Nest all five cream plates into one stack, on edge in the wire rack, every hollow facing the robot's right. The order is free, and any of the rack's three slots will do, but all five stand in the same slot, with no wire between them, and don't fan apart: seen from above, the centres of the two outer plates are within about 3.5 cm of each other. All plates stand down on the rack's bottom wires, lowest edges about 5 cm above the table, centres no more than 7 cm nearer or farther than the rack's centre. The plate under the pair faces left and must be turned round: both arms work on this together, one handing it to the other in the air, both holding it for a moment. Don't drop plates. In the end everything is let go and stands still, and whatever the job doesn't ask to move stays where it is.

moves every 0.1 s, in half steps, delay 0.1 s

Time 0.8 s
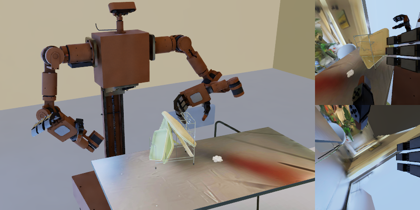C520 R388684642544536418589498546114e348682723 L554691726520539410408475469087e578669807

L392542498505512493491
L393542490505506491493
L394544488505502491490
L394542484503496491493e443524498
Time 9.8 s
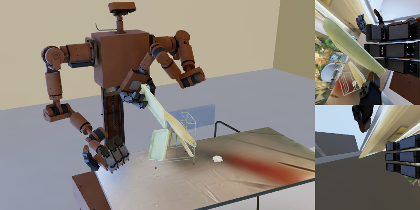C520 R427679609452415480413547513080e363681728 L486661703560536428421540454000e539641741

R552488495482490548494 L507502491472522503500
R552486497476488549500 L485506458477518518500
R553486499474486547500 L459510424481514532500e532524523
R551484501471486546496 L445512404479514540500e525532530
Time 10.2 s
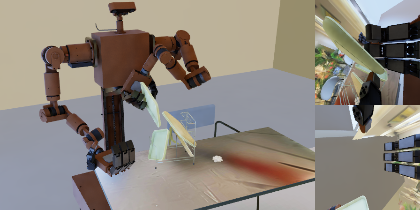C520 R438676609486401492401514500073e359682723 L483661696545525414412525460000e547644744

R549484502469486544495 L440512399473516543500
R549486504466484540500 L445510402469514542500
R548484506464484539500 L448508408466512540500
R544482509462484537495 L453508415466506536500
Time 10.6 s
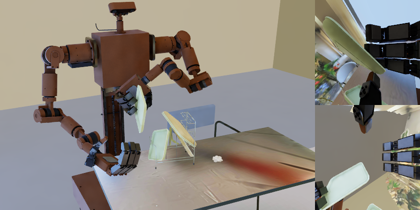C520 R449673609517403516402482490068e353682713 L471662674527515405405489471000e549653751

R542484511459484535494e458488422 L458506420463502535500
R537484512458484529500e462484419 L461504428461500531500
R527480505465484520500 L466504431462496527500
R522484508470488517500 L469502438463492521500
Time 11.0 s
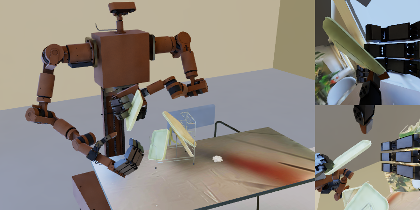C520 R458669612535418546411456488061e347680699 L462663658523493403410460482000e544662759

R513492506480494512500 L474502444462490517500
R507496503491498506500 L481502463473492511500
L490504477485492507500
L494500491492496503500
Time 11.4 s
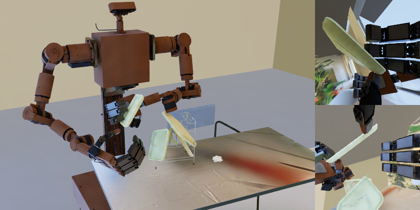C520 R460668613538427557415448491061e345678692 L457663647530473409416447487000e536667764

Le508498499
Le511496496
hold
hold
